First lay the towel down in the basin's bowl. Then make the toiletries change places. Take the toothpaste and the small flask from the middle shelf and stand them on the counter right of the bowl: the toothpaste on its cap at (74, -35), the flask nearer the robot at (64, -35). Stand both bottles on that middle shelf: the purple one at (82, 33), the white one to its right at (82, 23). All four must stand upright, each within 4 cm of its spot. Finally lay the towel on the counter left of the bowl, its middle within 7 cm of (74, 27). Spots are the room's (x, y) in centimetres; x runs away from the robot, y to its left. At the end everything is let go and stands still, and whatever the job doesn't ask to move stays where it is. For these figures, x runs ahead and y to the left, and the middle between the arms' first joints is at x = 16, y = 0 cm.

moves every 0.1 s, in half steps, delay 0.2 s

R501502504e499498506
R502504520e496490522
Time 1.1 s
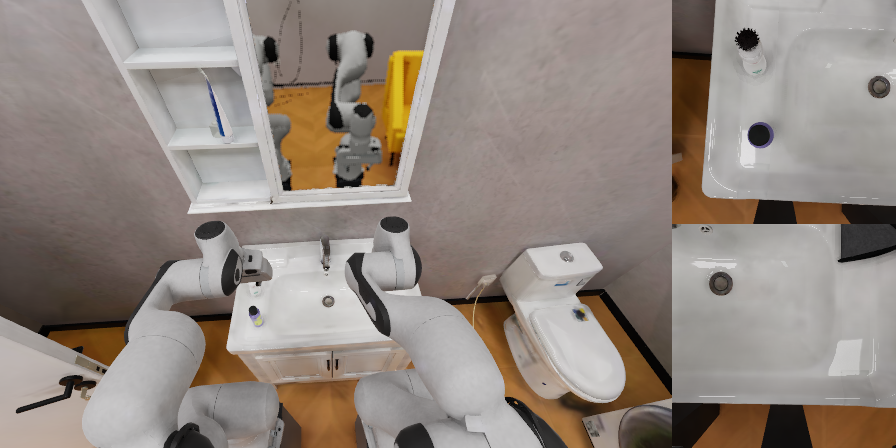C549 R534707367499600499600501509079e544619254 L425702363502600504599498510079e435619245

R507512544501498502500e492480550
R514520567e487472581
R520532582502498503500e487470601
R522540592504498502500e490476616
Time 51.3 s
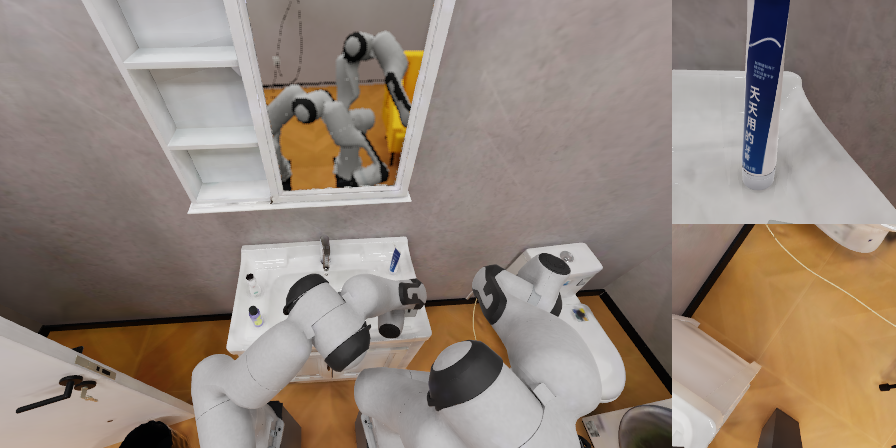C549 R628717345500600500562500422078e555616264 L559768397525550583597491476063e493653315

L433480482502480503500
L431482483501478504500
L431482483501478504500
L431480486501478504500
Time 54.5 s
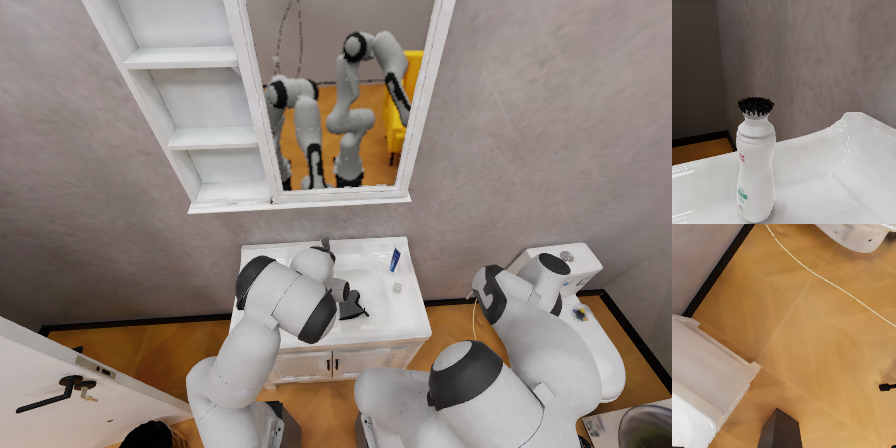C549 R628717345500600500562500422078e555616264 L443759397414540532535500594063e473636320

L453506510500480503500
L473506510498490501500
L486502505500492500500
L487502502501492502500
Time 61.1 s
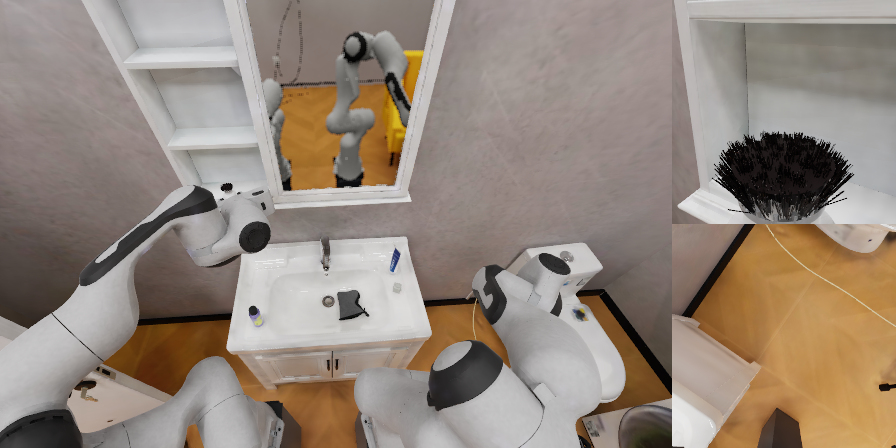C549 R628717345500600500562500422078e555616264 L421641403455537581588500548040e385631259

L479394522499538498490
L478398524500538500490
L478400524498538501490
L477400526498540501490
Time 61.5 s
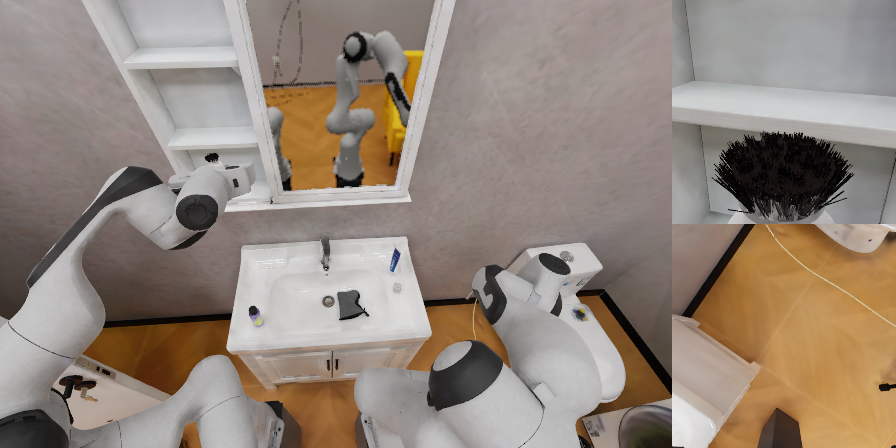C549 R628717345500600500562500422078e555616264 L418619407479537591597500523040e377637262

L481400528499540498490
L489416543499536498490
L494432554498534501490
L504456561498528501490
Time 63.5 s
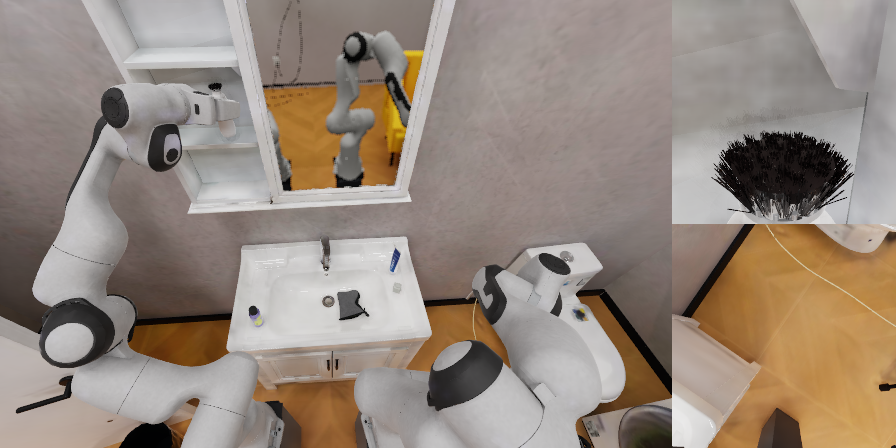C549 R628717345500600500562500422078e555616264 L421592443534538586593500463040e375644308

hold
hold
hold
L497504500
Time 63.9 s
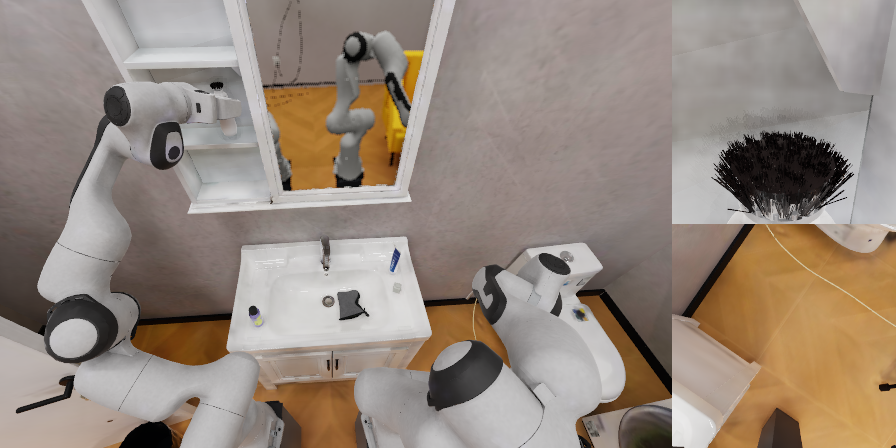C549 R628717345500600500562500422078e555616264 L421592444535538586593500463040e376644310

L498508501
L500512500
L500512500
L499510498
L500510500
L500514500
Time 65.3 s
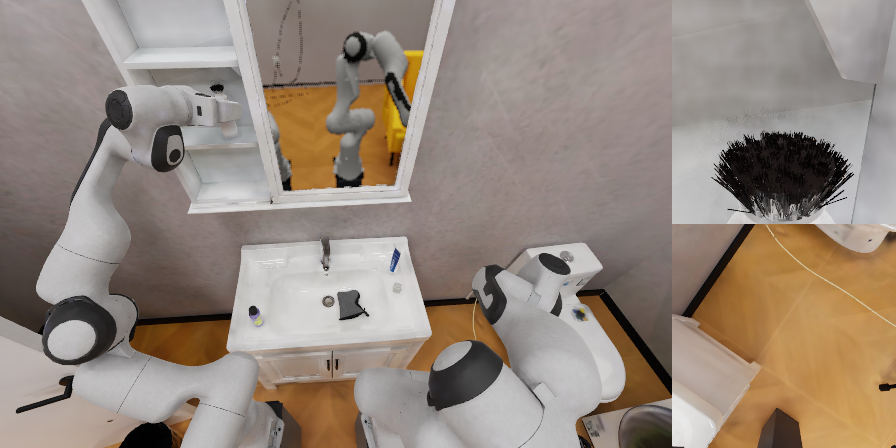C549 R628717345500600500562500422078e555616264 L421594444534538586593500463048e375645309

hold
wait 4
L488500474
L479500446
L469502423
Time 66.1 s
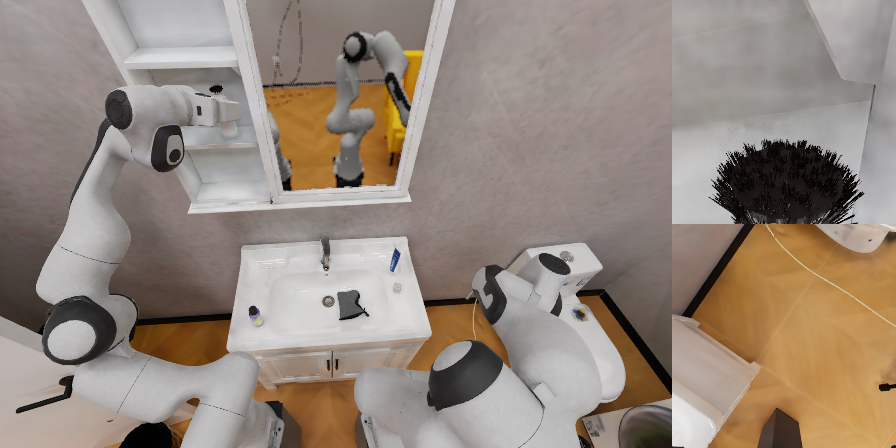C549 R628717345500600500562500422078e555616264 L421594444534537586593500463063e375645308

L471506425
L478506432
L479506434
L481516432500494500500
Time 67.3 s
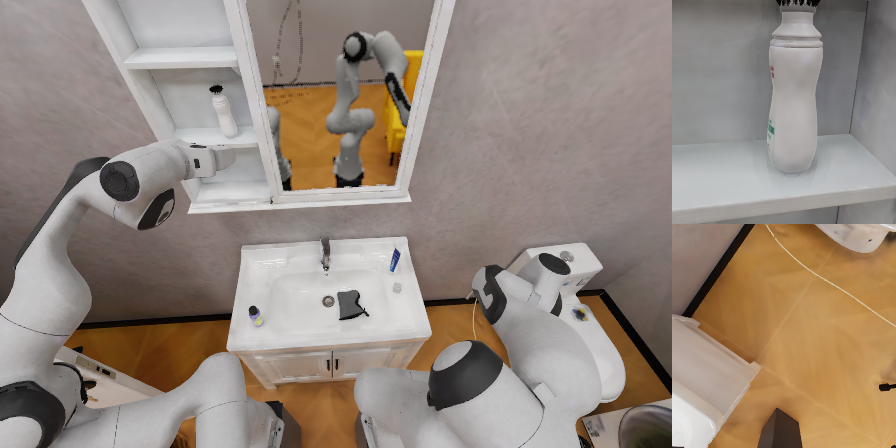C549 R628717345500600500562500422078e555616264 L415610413510538592599500489063e368645271

L523566484503468500500
L522566482502470499500
L520566483500470500500
L519566482500470500500
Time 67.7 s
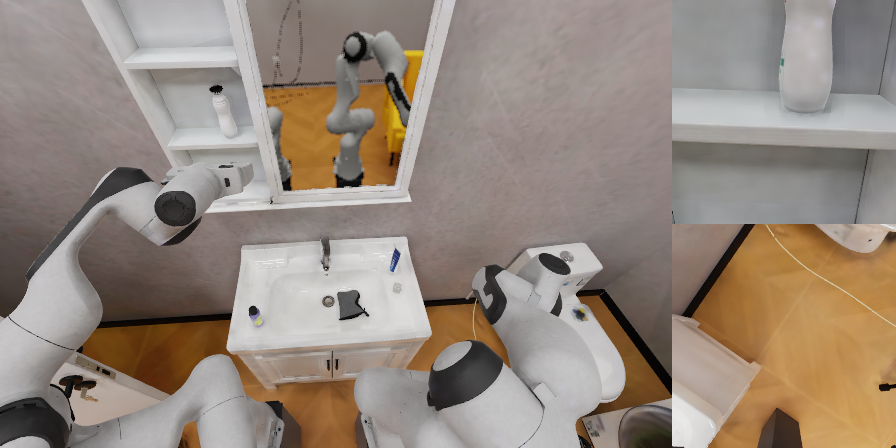C549 R628717345500600500562500422078e555616264 L419623410489537592599500512063e376637263

L519568482500470500500
L518568480500472500500
L516566481501474502500
L516566481501476502500
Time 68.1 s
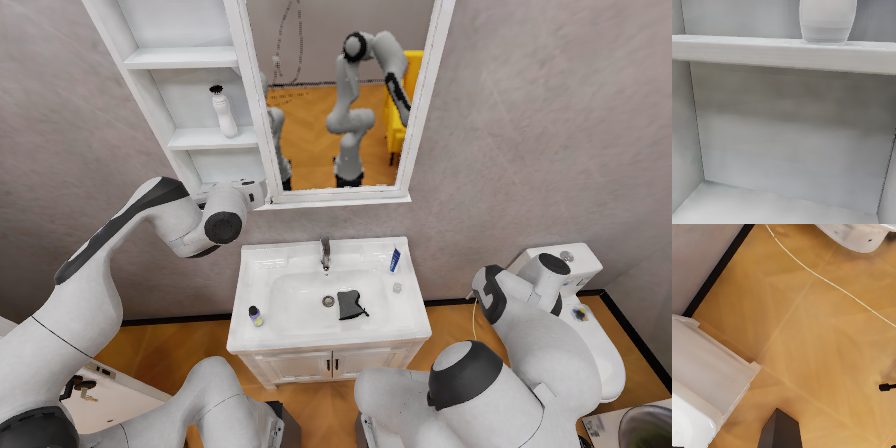C549 R628717345500600500562500422078e555616264 L423637407470538588595500533063e384631259

L516568481502476499500
L515568479502478499500
L514568478500478500500
L514568478500480500500
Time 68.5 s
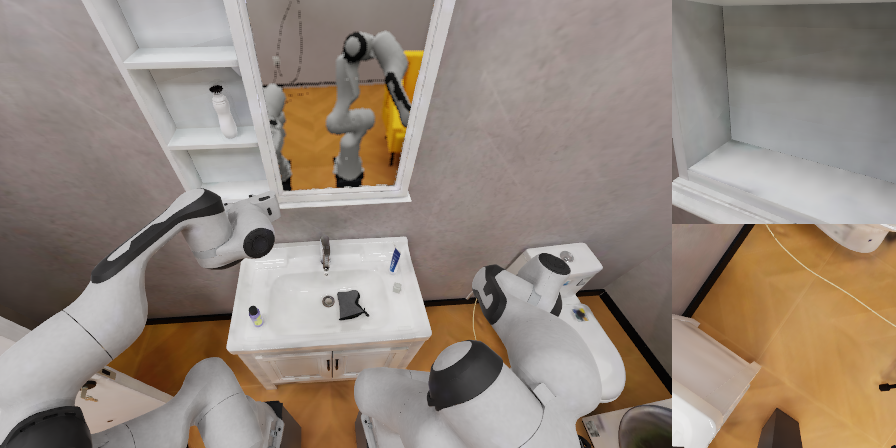C549 R628717345500600500562500422078e555616264 L426650403455537581587500549063e390627259

L512568479500480500500
L512570479500482500500
L511570477500482500500
L510568476500484500500
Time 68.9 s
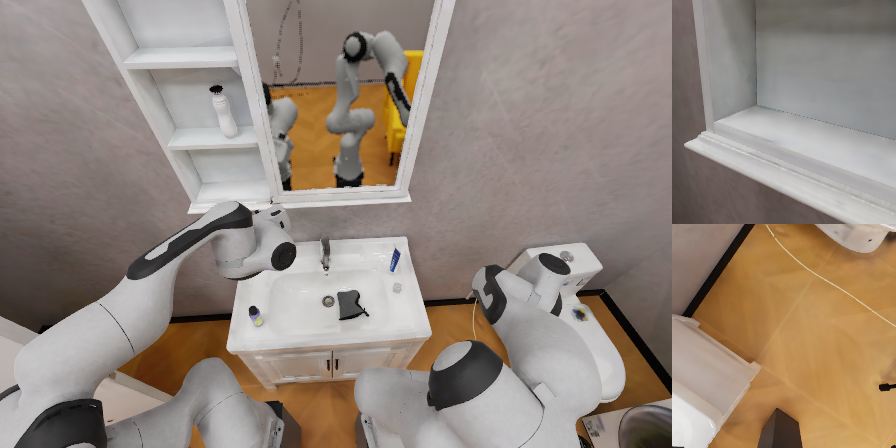C549 R628717345500600500562500422078e555616264 L429664399444537574580500561063e396623261

L510568476500484500500
L510570476499484498500
L510570476499486498500
L508568477500488500500
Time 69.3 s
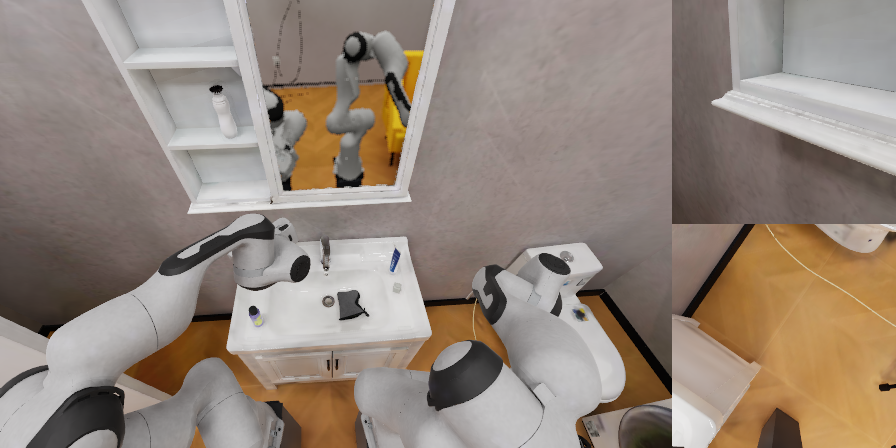C549 R628717345500600500562500422078e555616264 L431677394436537567572500569063e401620265

L506568474500488500500
L506570474500490500500
L506570474500490500500
L503570473499492498500
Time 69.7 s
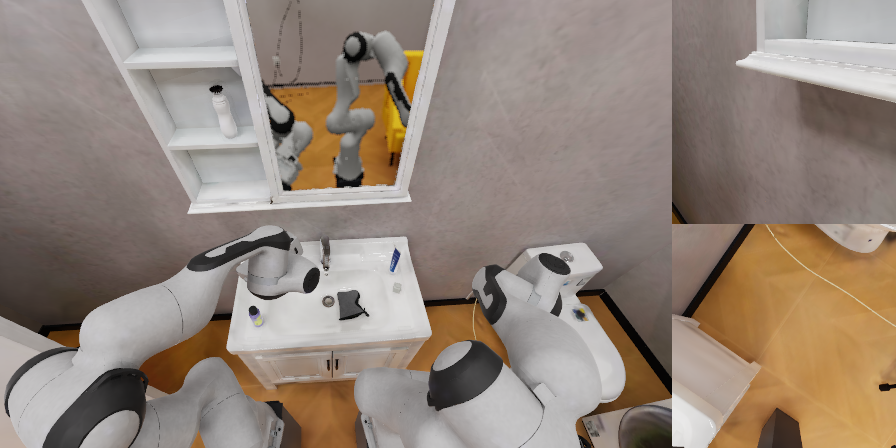C549 R628717345500600500562500422078e555616264 L432691389430537561566500575063e407617271

L503570473497492500500
L503568473499494498500
L502570472
L502570472500496500500
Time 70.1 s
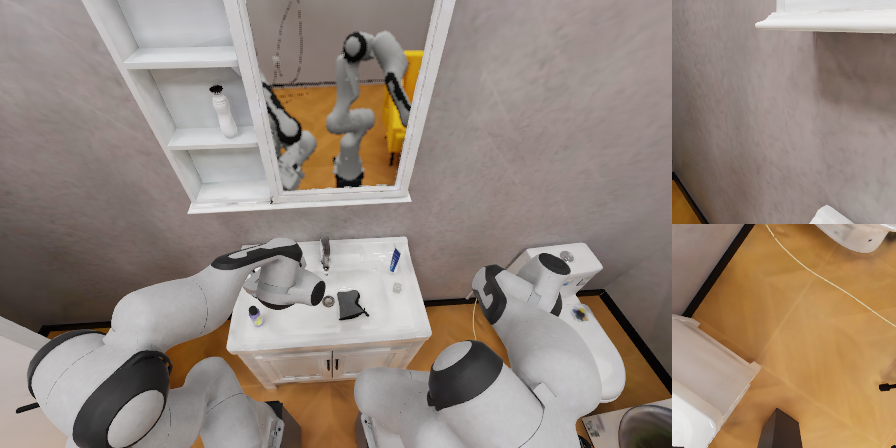C549 R628717345500600500562500422078e555616264 L433704384427537557562500579063e414615276

L500570473
L500570476500496500500
L500570473
L499570471499496498500
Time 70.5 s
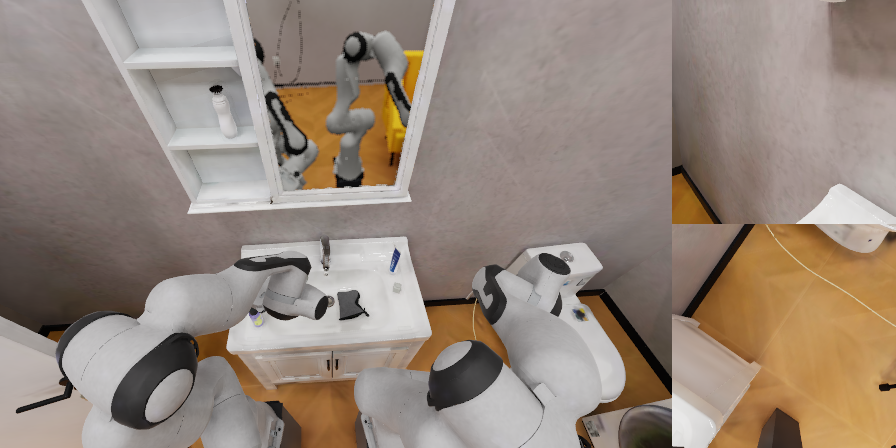C549 R628717345500600500562500422078e555616264 L434718379425536556560500580063e422613283

L499570471499496498500
L500570473500494500500
L500570473
L502570472500496500500
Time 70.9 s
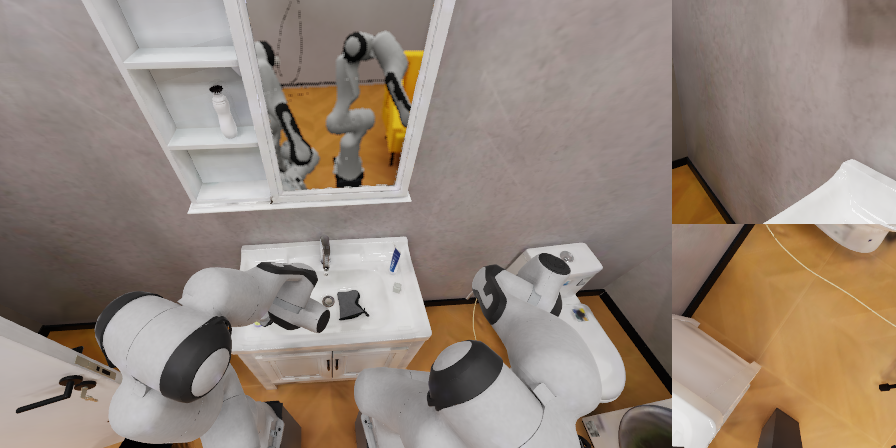C549 R628717345500600500562500422078e555616264 L434732373424537554558500581063e434614291

L500568473
L500568473499494498500
L500568473
L501564474
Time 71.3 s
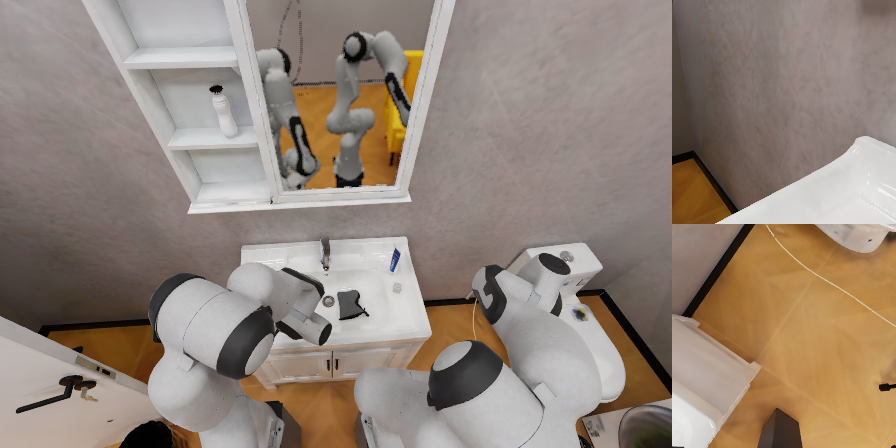C549 R628717345500600500562500422078e555616264 L434745368423537553557500582063e449617300

L501554477500496500500
L499542481
L500524490
L497520490
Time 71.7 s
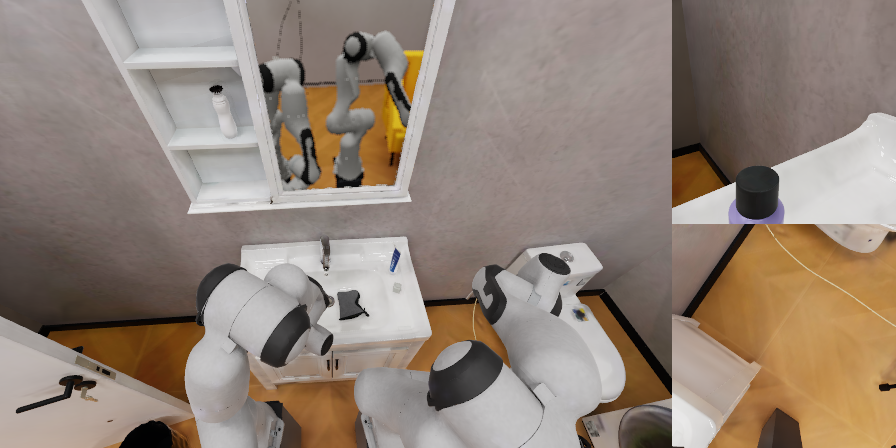C549 R628717345500600500562500422078e555616264 L434757363422537551555500584063e462623306

L497520490
L498524487
L500522490
L499518491
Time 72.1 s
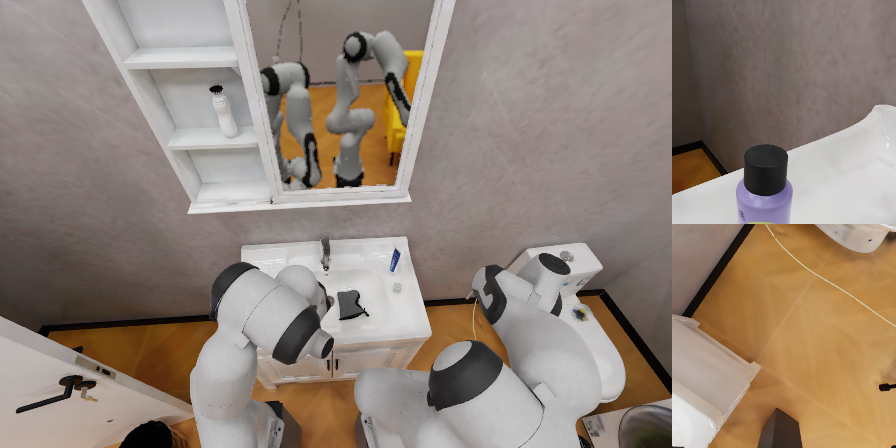C549 R628717345500600500562500422078e555616264 L434761362422537551555500584063e466626308

L497516492
L496516491500496500500
L499516491
L498512494
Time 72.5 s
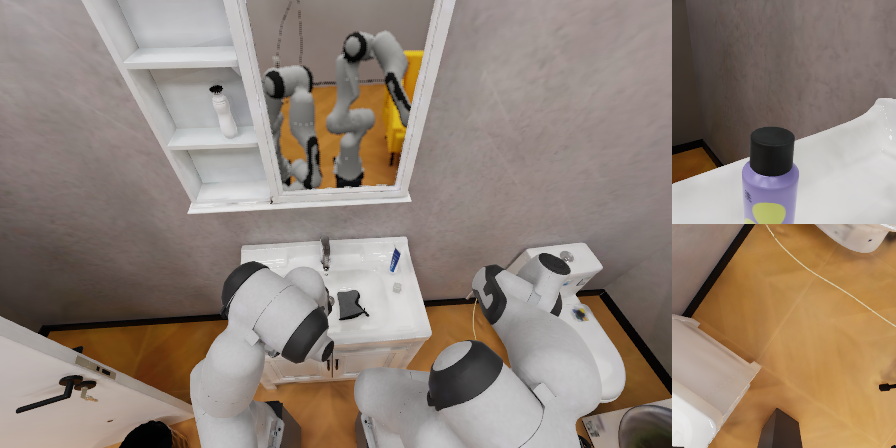C549 R628717345500600500562500422078e555616264 L434764361422537551554500584063e470629310

L499506496
L498502497
L498502497
L496502495
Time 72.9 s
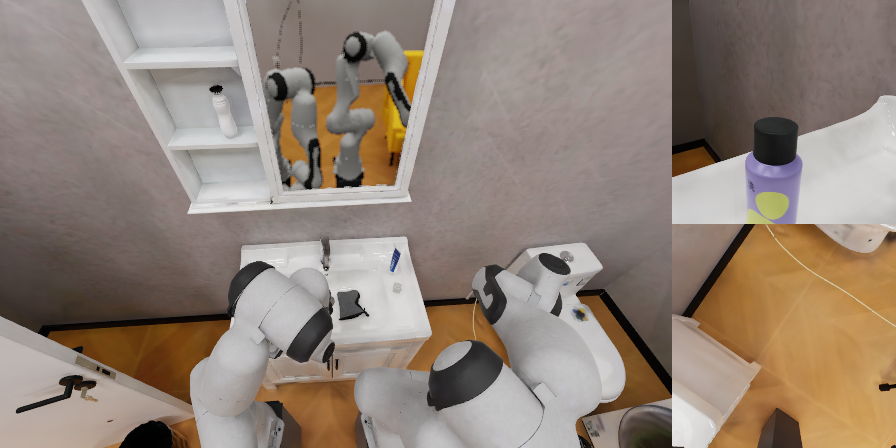C549 R628717345500600500562500422078e555616264 L435766360422536550554499584063e472630311

L496502495
L496502495
L496502495
L496502495
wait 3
L480510510498500501500
L458518520498500504500
L443524531
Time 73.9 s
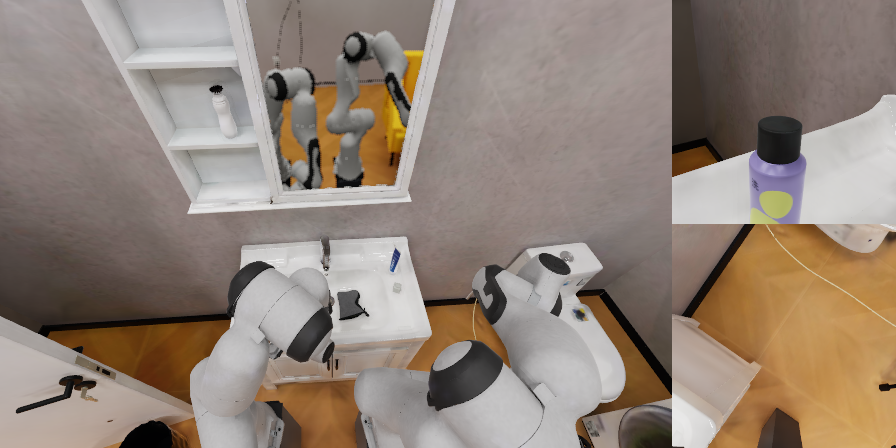C549 R628717345500600500562500422078e555616264 L434766360421537550553500585063e472631312

L449524532498500501500
L475512520
L477510516
L478508518
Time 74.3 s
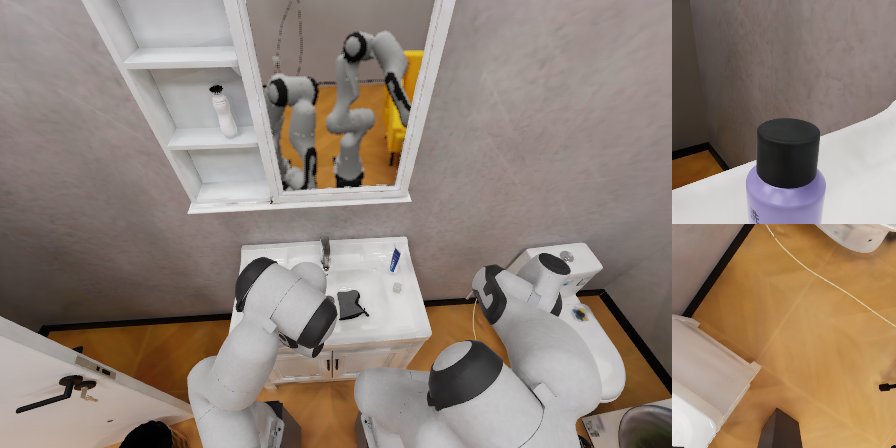C549 R628717345500600500562500422078e555616264 L424770364420536548553502585063e473635318

L470512519
L479510515
L487506512
L488504511
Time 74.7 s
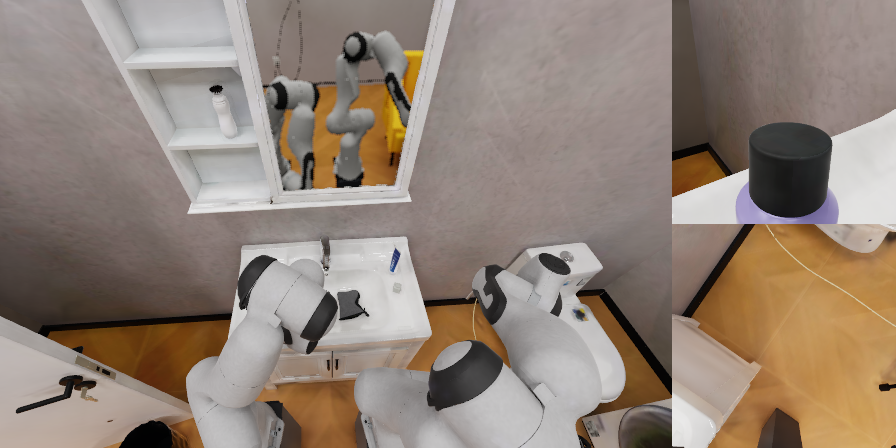C549 R628717345500600500562500422078e555616264 L419772367420536548553502585063e474638321

L485506511
L485506511
L488504511
L488504511
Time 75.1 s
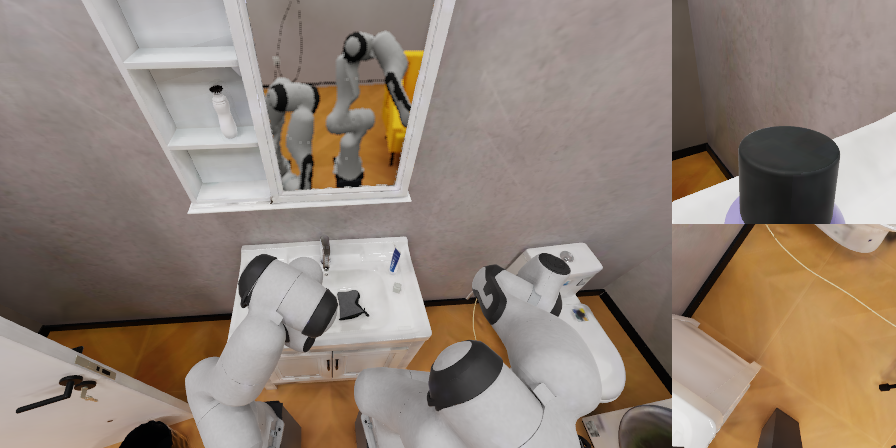C549 R628717345500600500562500422078e555616264 L417772369420536549553502585063e473639323

L491504509
L495504504500502500460
L500502503501502502460
L500500503501502502460
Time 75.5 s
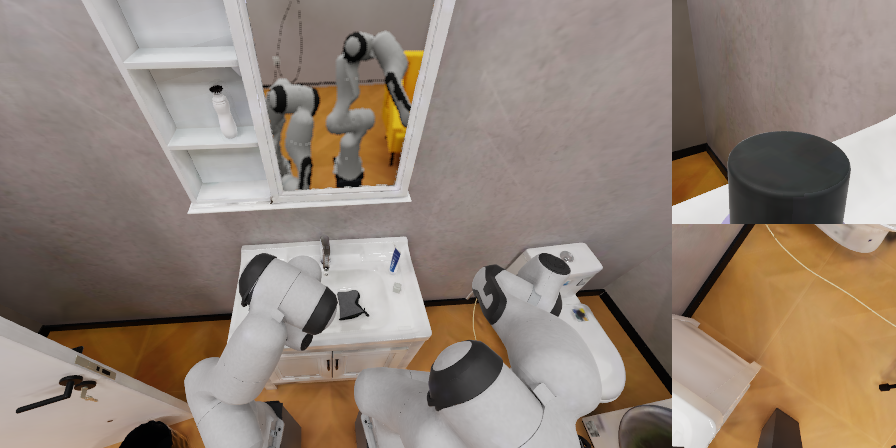C549 R628717345500600500562500422078e555616264 L415773371420536549553502585056e473640324

L500500503500500500460
L501500502500500500460
L501500502500500500460
hold
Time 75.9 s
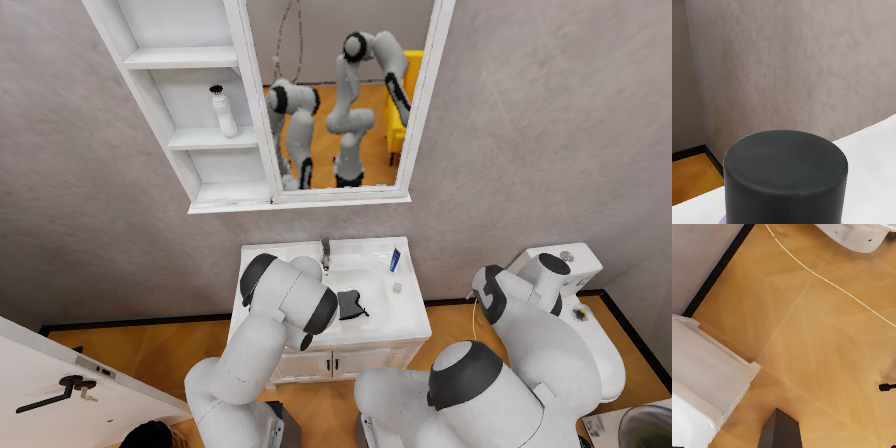C549 R628717345500600500562500422078e555616264 L415773371420535549553502585042e473640324

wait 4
L500452500
L498402501
L499366506
L500370510499502498490
L501382522500506500490
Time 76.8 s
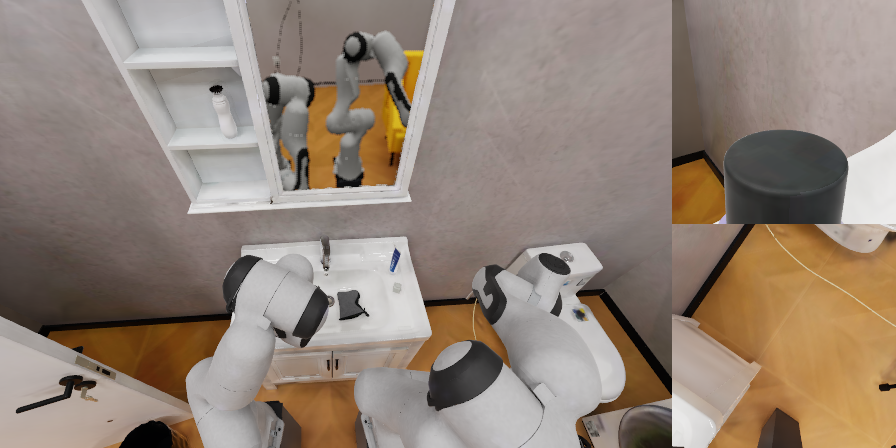C549 R628717345500600500562500422078e555616264 L415761372420535549553502585042e465631317

L503386525500508500490
L501384529499506498490
L499384530499506498490
L501386529500506500490
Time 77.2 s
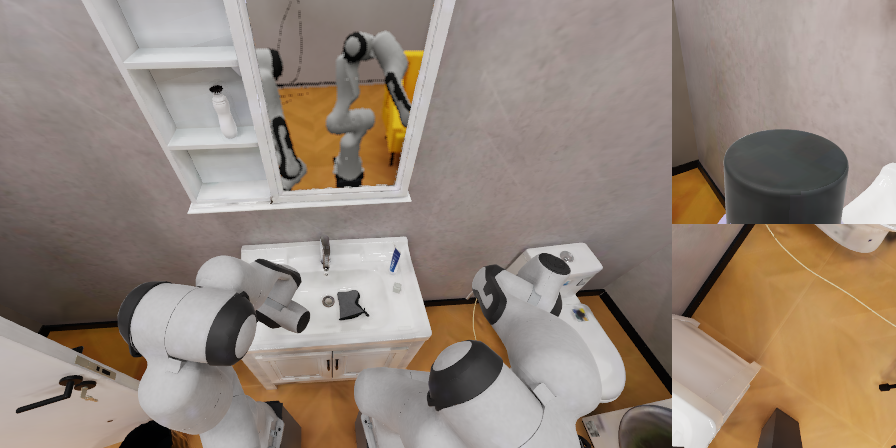C549 R628717345500600500562500422078e555616264 L416737377422536552556502583042e435615296

L503386528501506502490
L503386528500508500490
L501384529502508499490
L497384527502508499490
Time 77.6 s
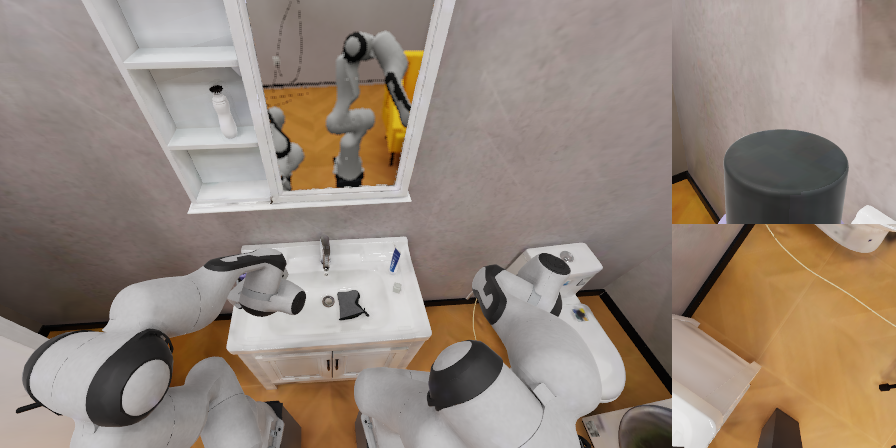C549 R628717345500600500562500422078e555616264 L417713383425536555560501580042e410616277

L497386527500508500490
L497384527500510500490
L493384527500512500490
L489384525499514498490
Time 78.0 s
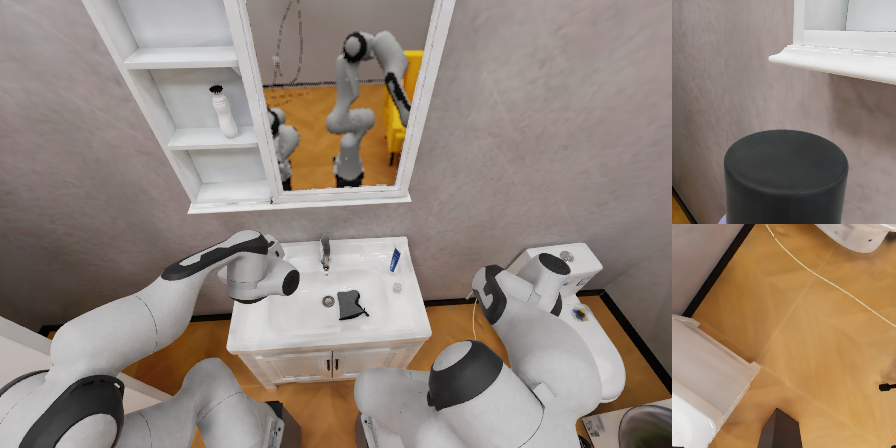C549 R628717345500600500562500422078e555616264 L417689389429537560565500576042e398621264

L488386524499514498490
L485384523500516500490
L484386522500518500490
L481386521500518500490
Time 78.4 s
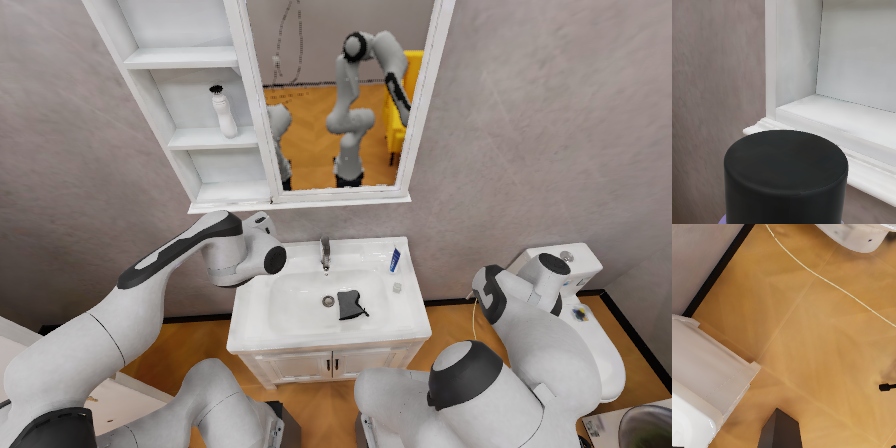C549 R628717345500600500562500422078e555616264 L415665395436537567572500569042e391627257

L478384521500520500490
L476388522500522500490
L475388523499524498490
L471388521499524498490
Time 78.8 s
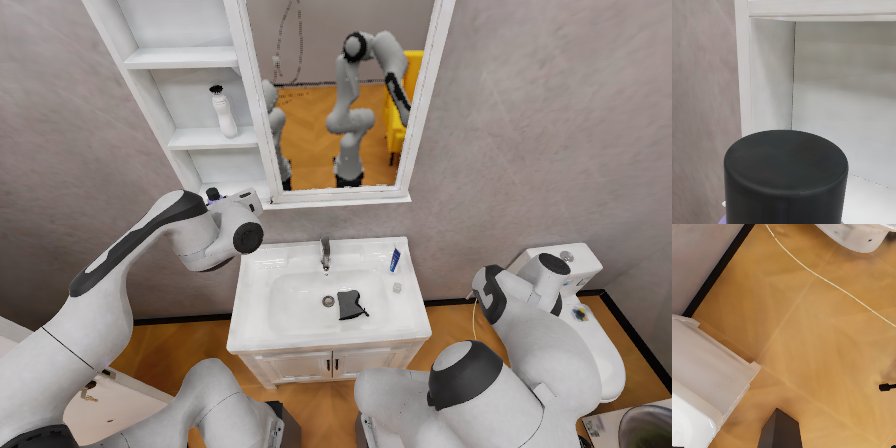C549 R628717345500600500562500422078e555616264 L411642399446537575581500558042e387631254

L472386520500526500490
L470388519500526500490
L467390519500526500490
L466400535498526501490
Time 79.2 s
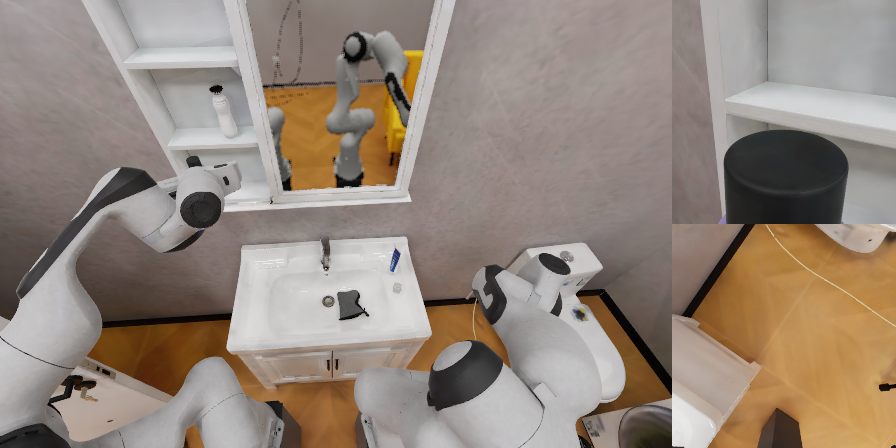C549 R628717345500600500562500422078e555616264 L406618403460537584590500543042e382634257

L468412548498524501490
L472444564499516498490
L479464567500510500490
L484486571500506500490
